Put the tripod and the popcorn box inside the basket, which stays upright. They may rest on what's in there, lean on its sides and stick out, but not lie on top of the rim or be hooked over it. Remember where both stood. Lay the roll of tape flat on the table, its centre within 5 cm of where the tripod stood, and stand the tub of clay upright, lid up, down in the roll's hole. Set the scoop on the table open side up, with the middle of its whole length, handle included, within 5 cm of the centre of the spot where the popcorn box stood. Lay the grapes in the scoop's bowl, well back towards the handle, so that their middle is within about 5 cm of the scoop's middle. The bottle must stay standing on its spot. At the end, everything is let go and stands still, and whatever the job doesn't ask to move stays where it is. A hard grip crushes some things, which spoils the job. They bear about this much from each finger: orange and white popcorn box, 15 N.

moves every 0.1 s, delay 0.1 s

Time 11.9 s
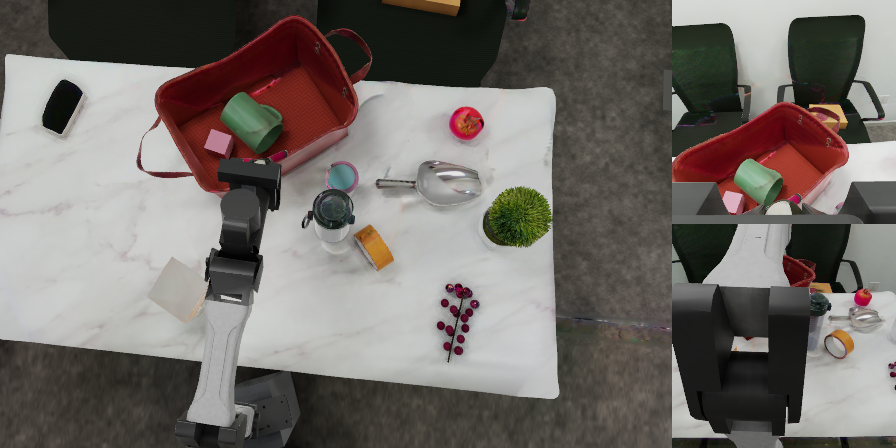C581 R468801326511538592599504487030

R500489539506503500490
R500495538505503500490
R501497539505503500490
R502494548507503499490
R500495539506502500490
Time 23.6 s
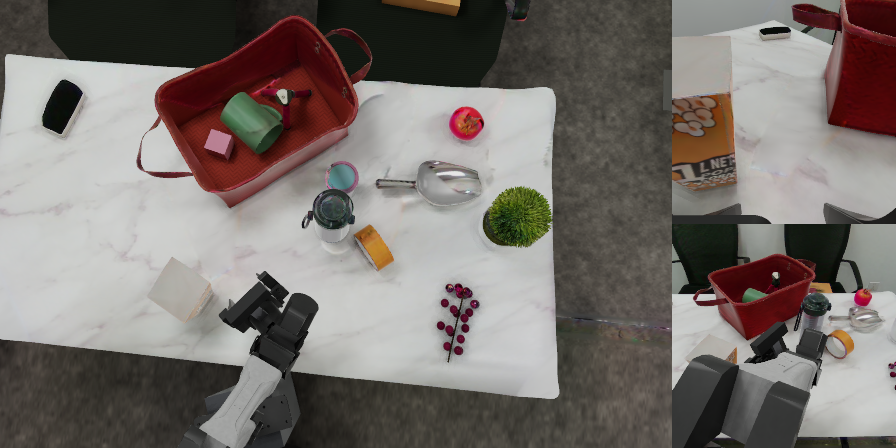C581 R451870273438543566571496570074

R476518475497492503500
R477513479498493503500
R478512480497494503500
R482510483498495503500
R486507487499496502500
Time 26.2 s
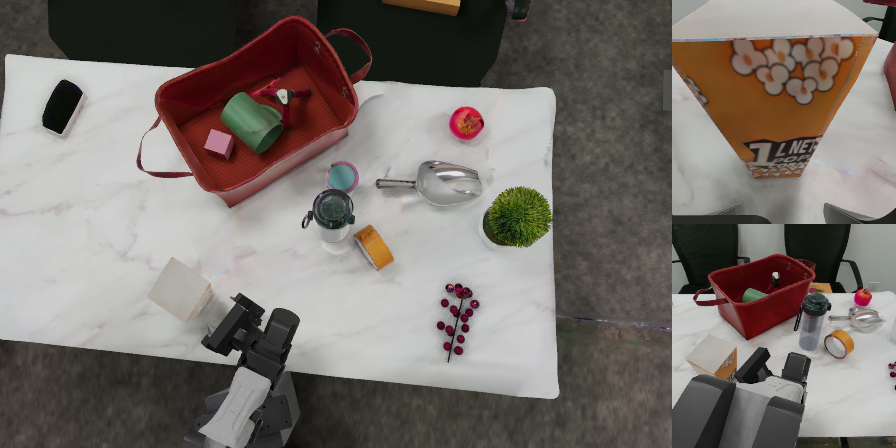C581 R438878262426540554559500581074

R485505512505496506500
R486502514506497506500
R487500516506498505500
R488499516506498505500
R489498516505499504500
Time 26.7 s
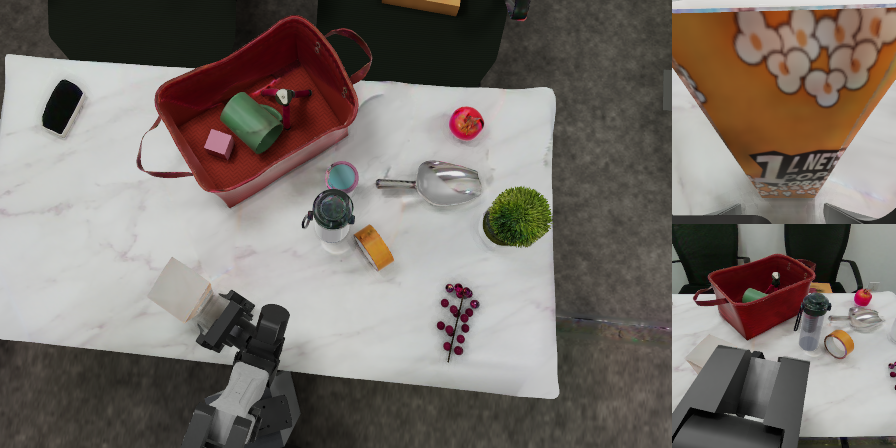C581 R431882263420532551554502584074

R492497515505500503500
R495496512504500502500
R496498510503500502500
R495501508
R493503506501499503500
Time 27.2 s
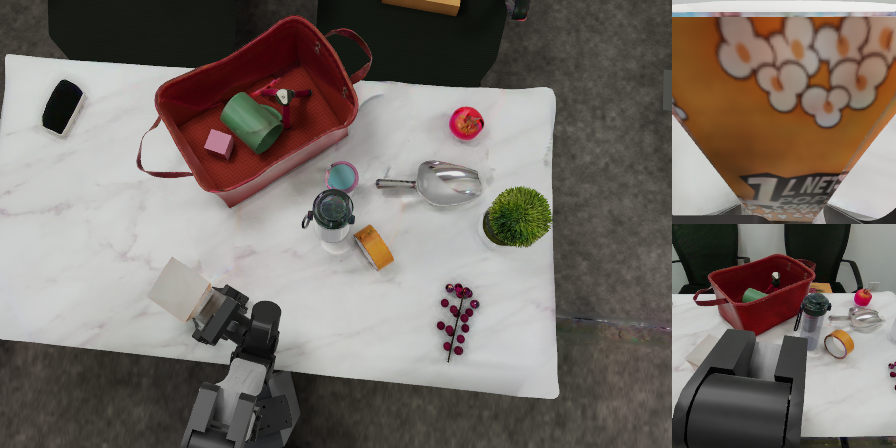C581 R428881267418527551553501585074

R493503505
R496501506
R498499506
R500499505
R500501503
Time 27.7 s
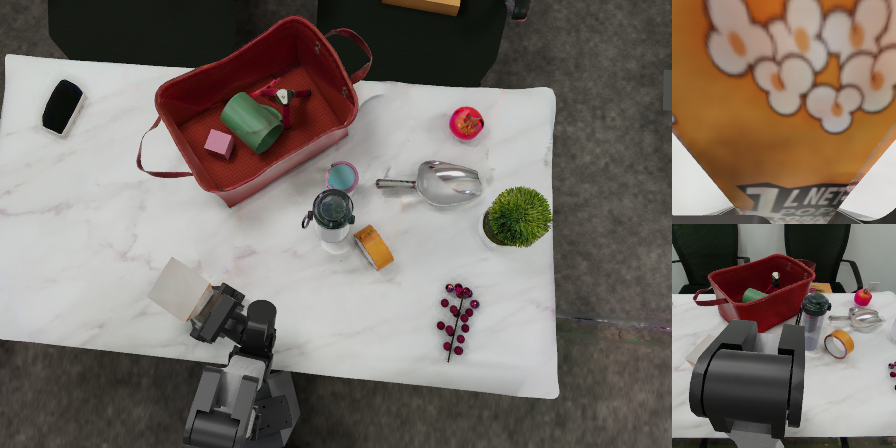C581 R426882268417525550552501586074

R500503501
R500503501
R500503500
hold
hold
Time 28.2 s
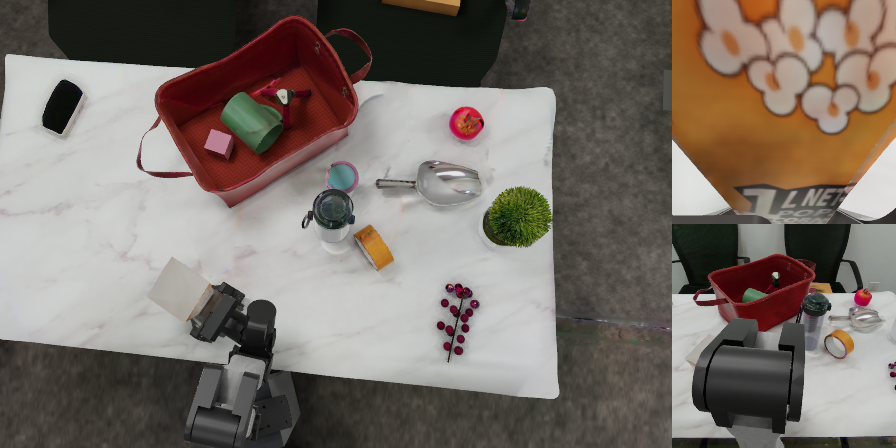C581 R426882268417525550552501586074

hold
hold
R501501501499500500495
R501501501499500500495
R500501501499500500495
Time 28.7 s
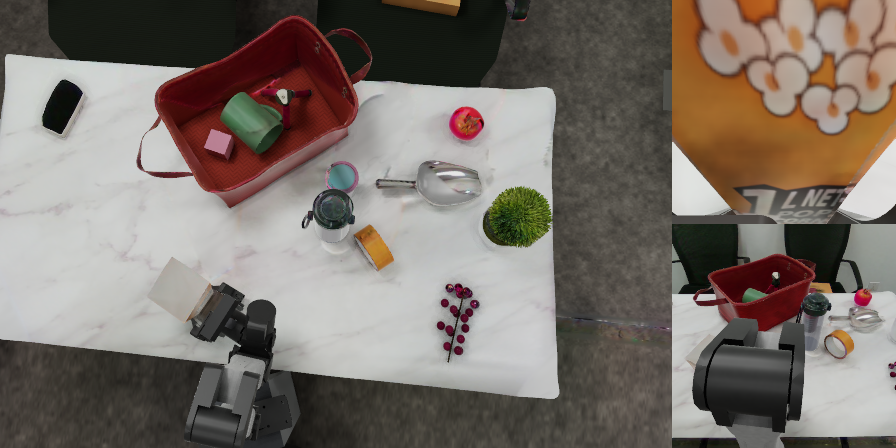C581 R426882268417525550552502586069

R501501501499500500495
R501500501500500500495
R501500501500500500495
R501500501499500500495
R500500501499500500495
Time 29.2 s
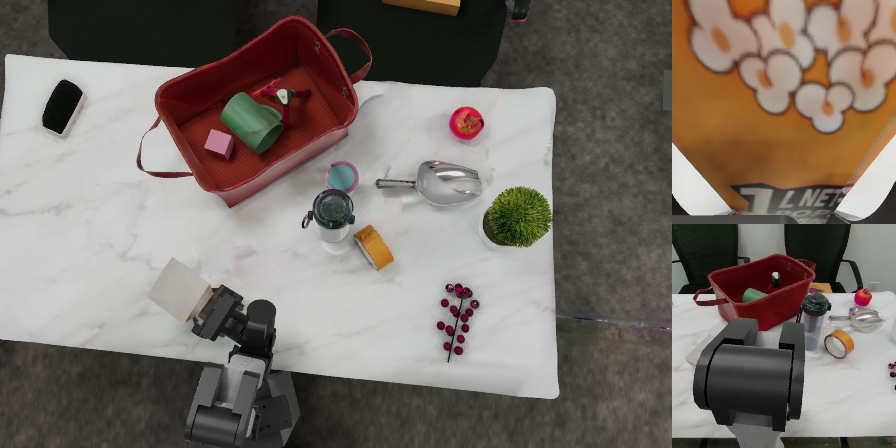C581 R426882268417525550552502586060

R500500501499500500495
R501500501500501500495
hold
R501500500500501500508
R500500501
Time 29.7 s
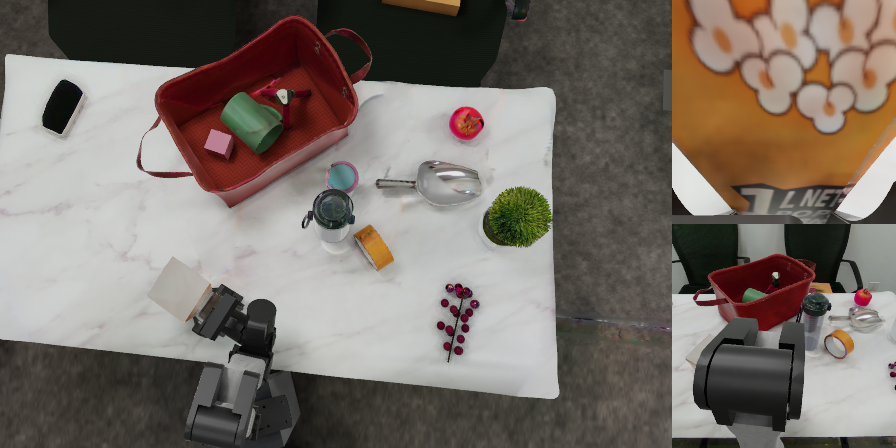C581 R426882268417525550552502586059

hold
hold
hold
hold
hold
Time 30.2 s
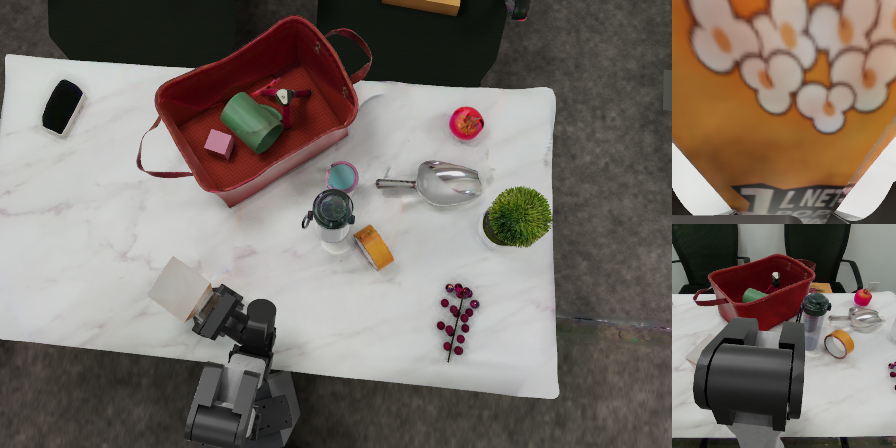C581 R426882268417525550552503585059

hold
hold
hold
R499500498
R499500498
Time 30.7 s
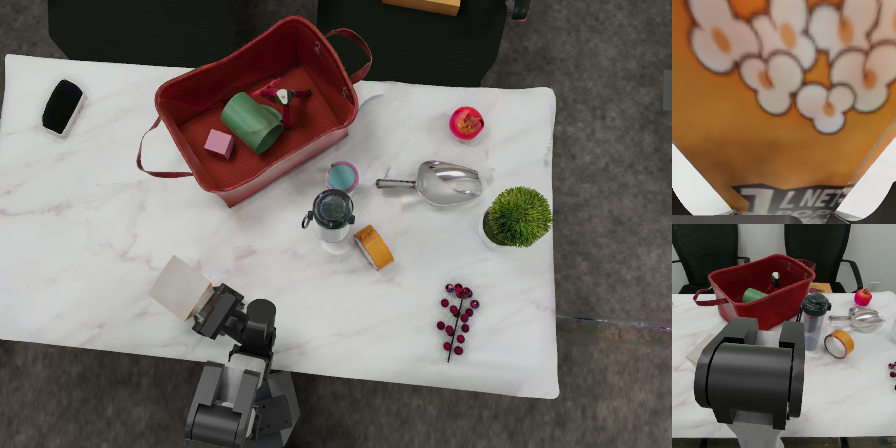C581 R426882269418525551553502585059

R499489495497499501500
R498478493494500502500
R500461506492503505500
R502450522489507507500
R503446534484511510500
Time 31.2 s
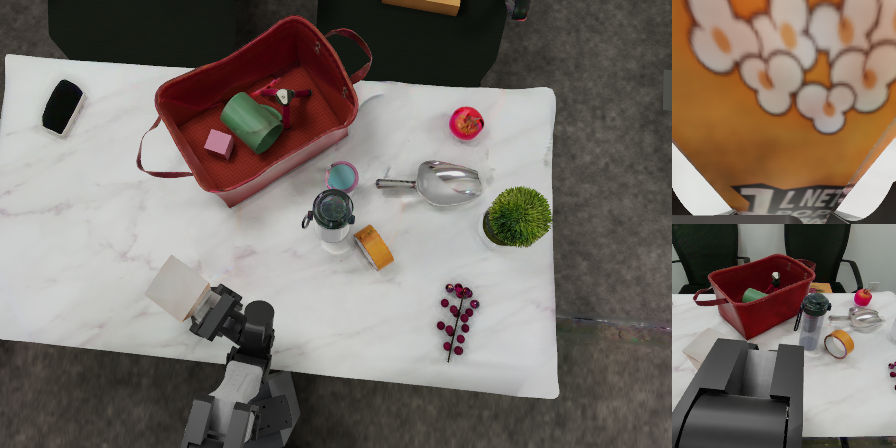C581 R426874270418524552554502584059

R504444537480513511500
R504444537478515512500
R505444537478516513500
R504445537478517513500
R504446537477518514500
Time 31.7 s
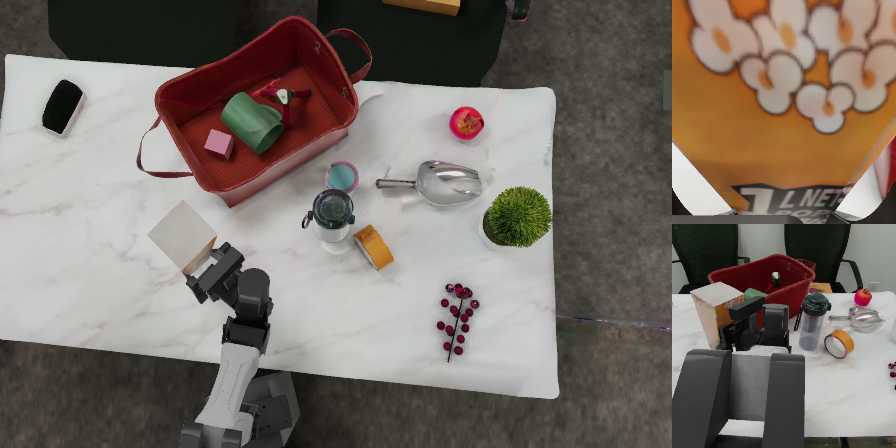C581 R428851288424523561565520573059

R504449541477518514500
R504455543476519515500
R504467540477518514500
R503476536478517513500
R502483530480514511500
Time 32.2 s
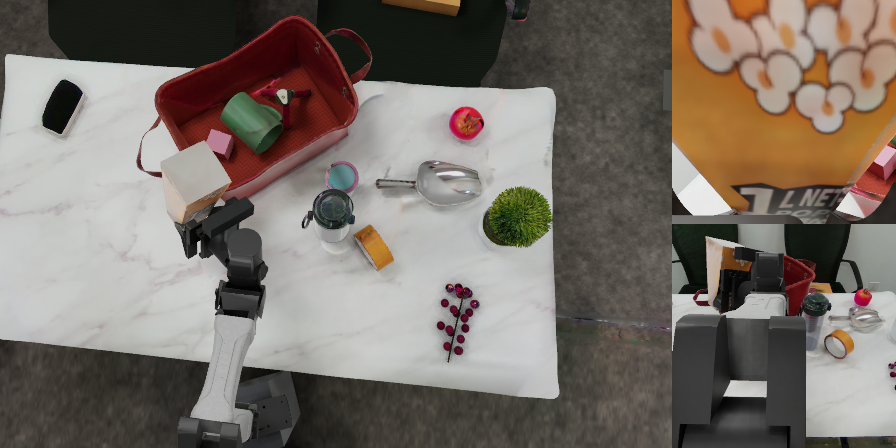C581 R430831307435525572574543552059

R502489532481514511500
R502491536482514511500
R502494533485513509500
R502497535485513509500
R502499537485513509500
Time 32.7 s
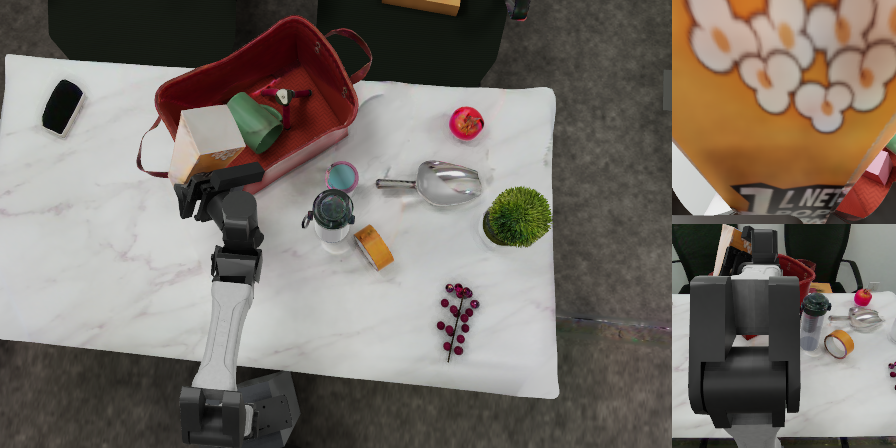C581 R430828322444531576575559531059

R501498534486512509500
R501502535486513509500
R501505535485514510500
R500505533486512509500
R501510534486513509500
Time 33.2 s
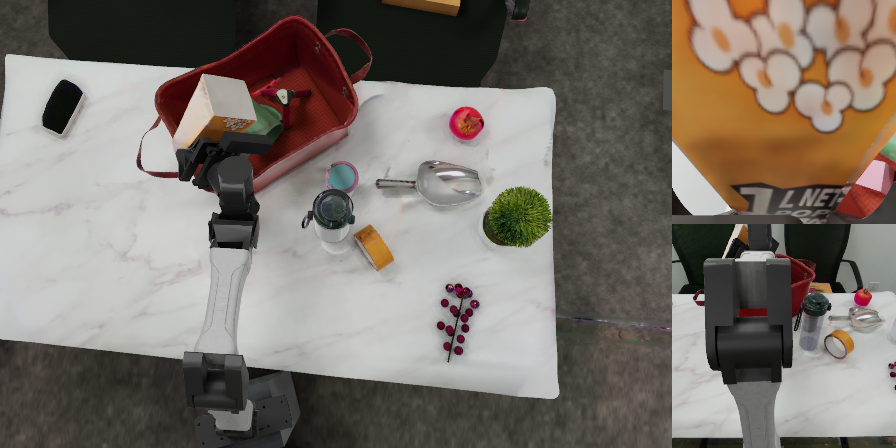C581 R430829338452537579571570510059

R501513534485513509500
R501512530487512509500
R500517530487512509500
R499521528486513510500
R499520527487512509500
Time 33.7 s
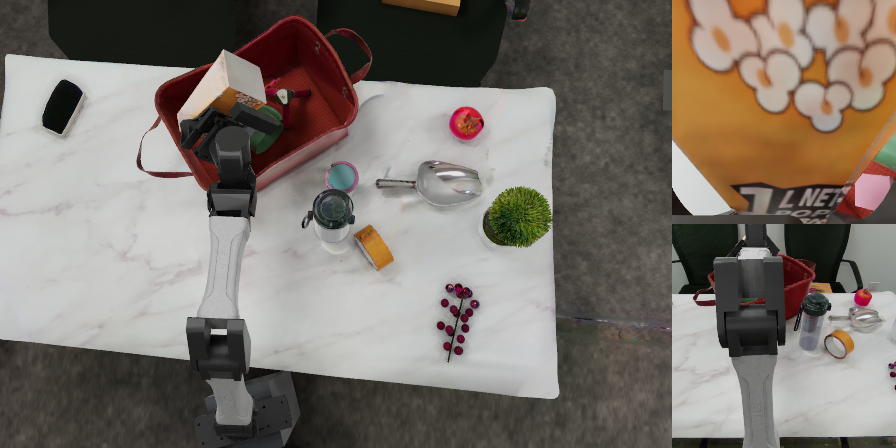C581 R430835352460544581564577490059

R495526523488511508500
R491530519488510507500
R490529516490508506500
R491527511492506505500
R495522505494504503500
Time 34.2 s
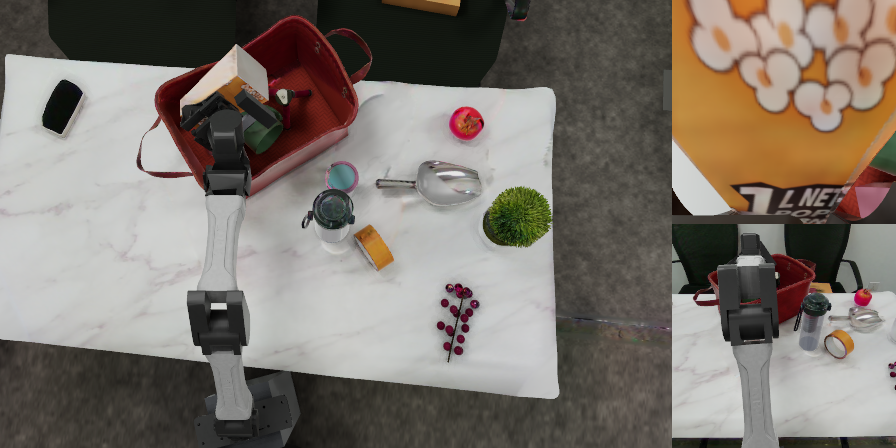C581 R427848361466551579555579473059

R498515503497502502500
R500510503
R500512502
R500515501
R500518500
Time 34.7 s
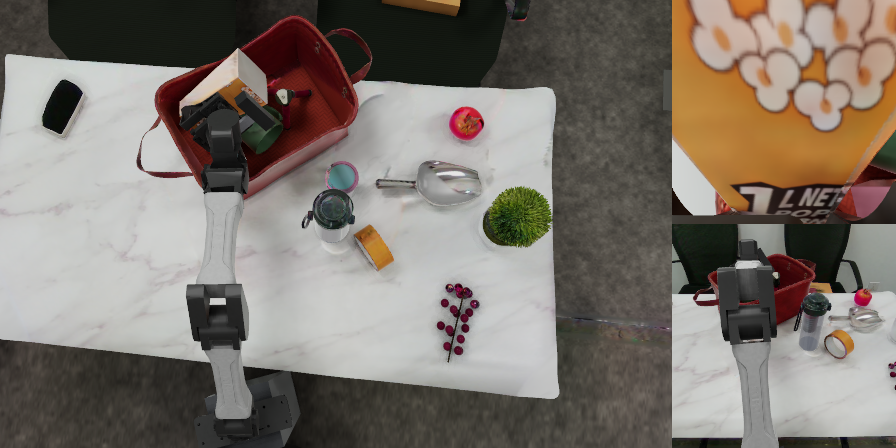C581 R426852362467553578553579469059

R500517500
R499516501
R499514501
R500512501
R499509501
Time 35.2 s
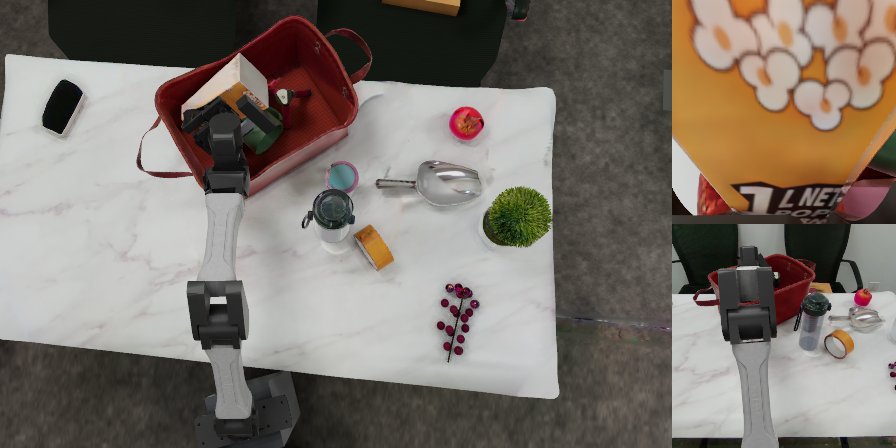C581 R426857362467554578553579468059

R499507502
R499506501
R499506501
R499506501
R499506500
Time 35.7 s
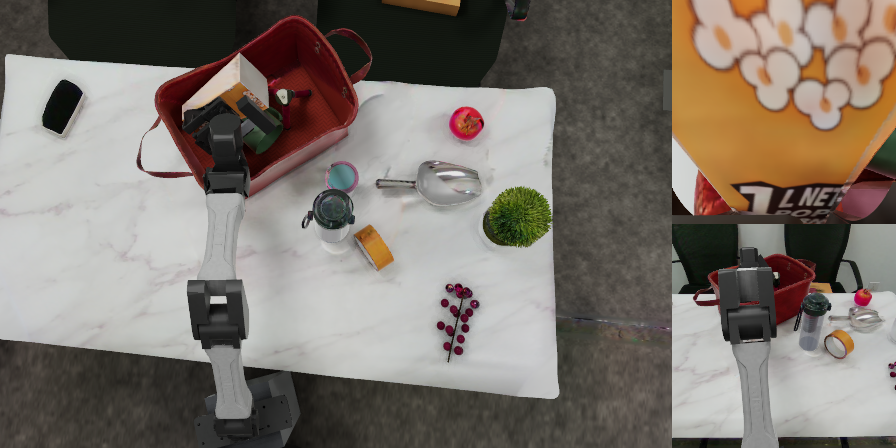C581 R426857362467553578553579469059

R499505500
R499503499
R500502499
R500502499
R500502499
R500502499
R500502499
R500502499
R500502499
R500502499
R500502499
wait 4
R501501499499500500516
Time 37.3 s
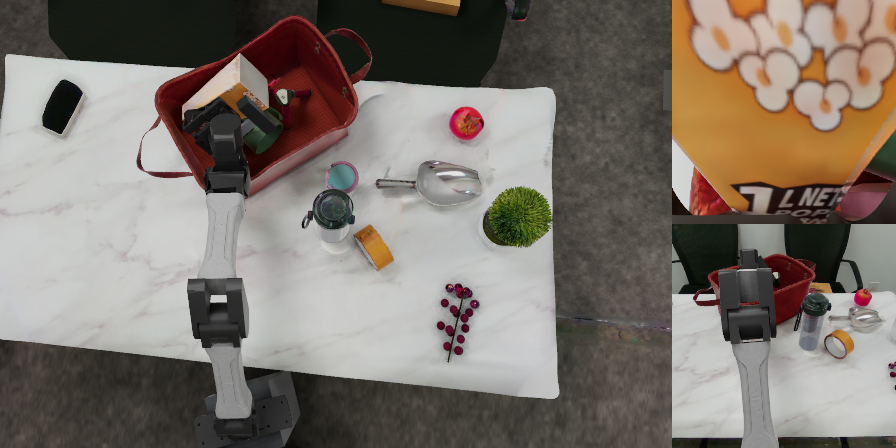C581 R426858362467553578553579469059

R501501499499500500516
R501501500499500500510
hold
R501497500
R501496500
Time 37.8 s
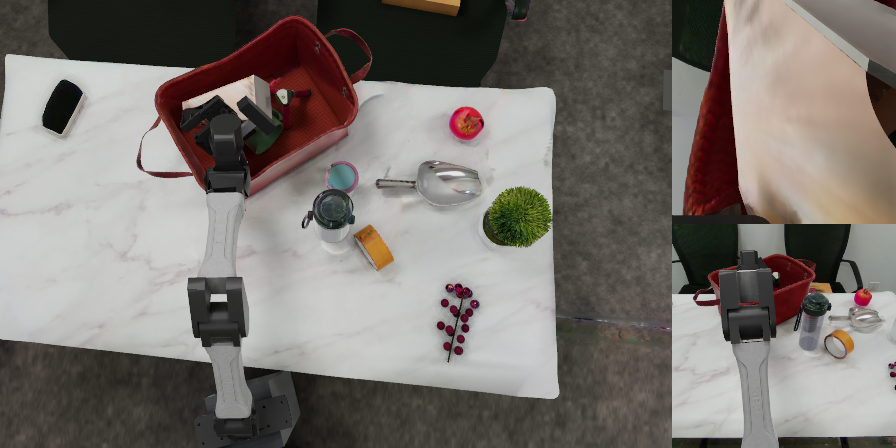C581 R426860362467554578553579468075

R501496500
R501496500
R500496500
R500495501
R500495501
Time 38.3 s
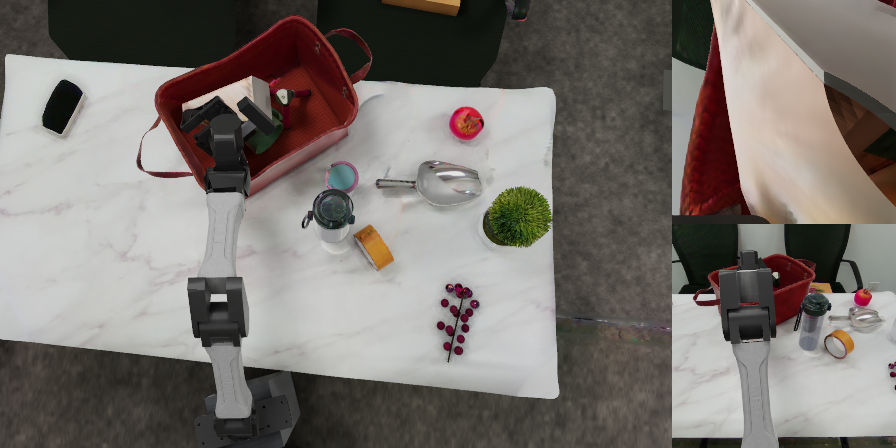C581 R426860362467554577553578467075

R500495501
R500494501
R500494501
R500494502
R500495501
R499495501
R500496501
R500496501
R500496501
R500496501
R499497501
R500497500
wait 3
R503494491
R507488482500501499500
R510482472498502499500
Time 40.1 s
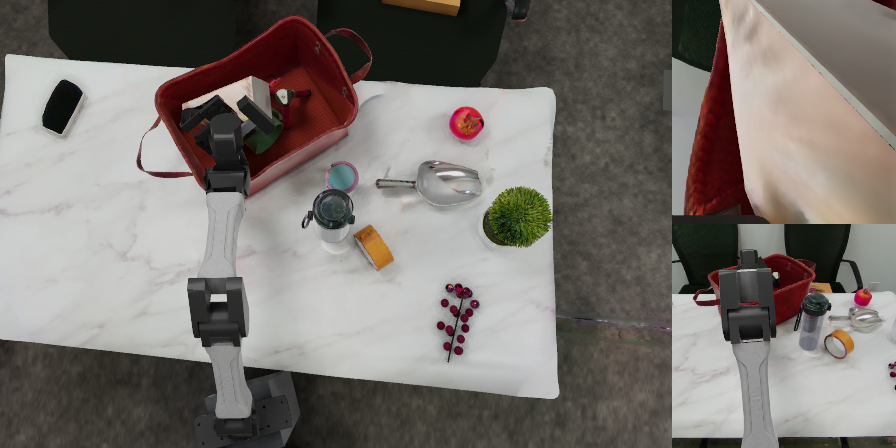C581 R426860361467555577553578467075

R512474467
R512453479499504498500
R512440489497505498500
R526438495496509497500
R540439494495513496500
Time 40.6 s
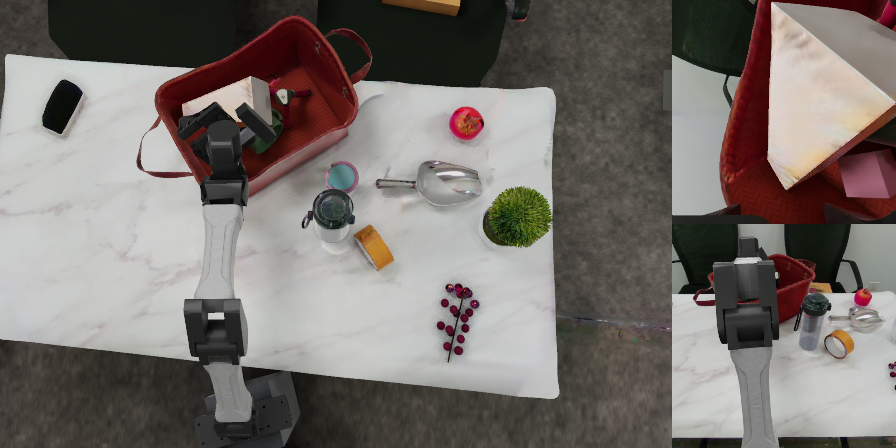C581 R427846355468556577552578465075

R552461488492515496500
R557479484490515497500
R555490481489514498500
R540496483491510498500
R537493484493509498500
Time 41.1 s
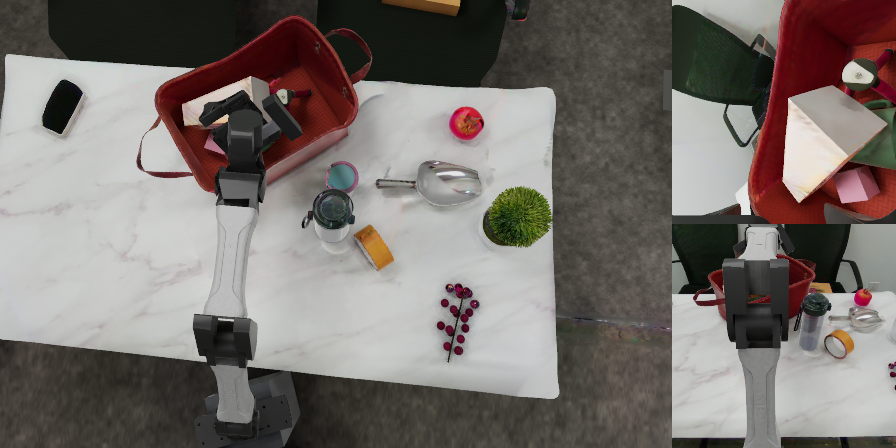C581 R445831354481559578549575455075

R538491485495509498500
R544488484496510498500
R539488487497510497500
R541487486497510497500
R540485485497509497500
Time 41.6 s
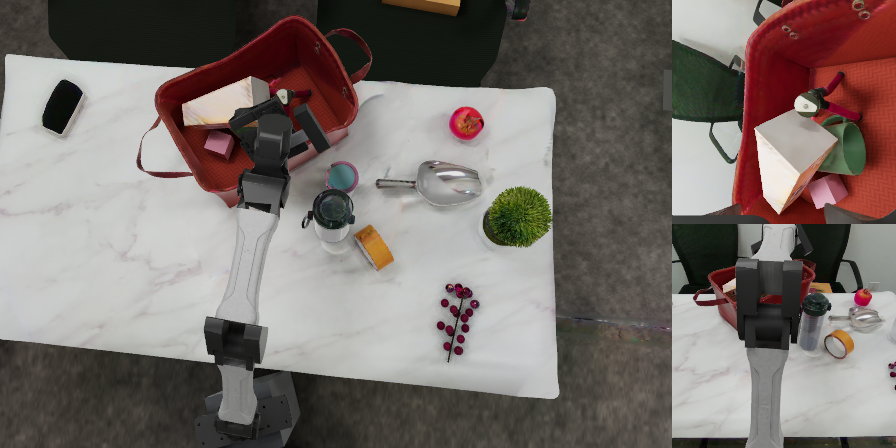C581 R459830351490565575544571445075

R544485483497510497500
R538490485497508497500
R541495484496509496500
R541497483496509496500
R544497482496509496500
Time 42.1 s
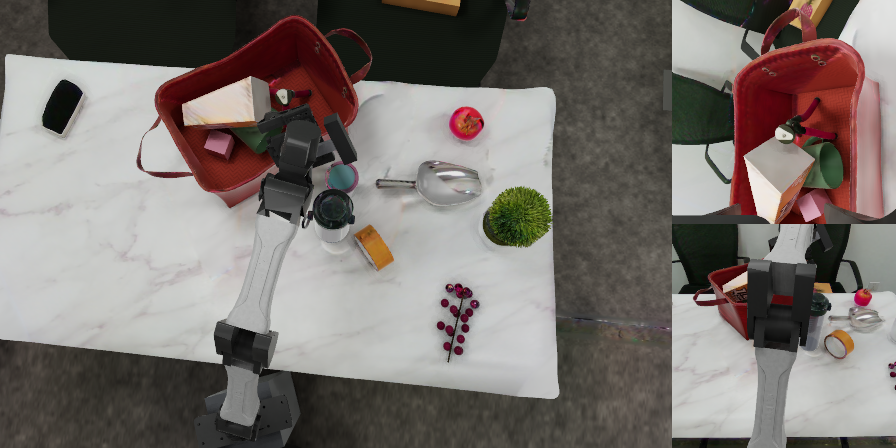C581 R473826347499566575539569439075

R538498485496508497500
R540498484496509497500
R541500485496509497500
R544507484494510497500
R538510486494508498500
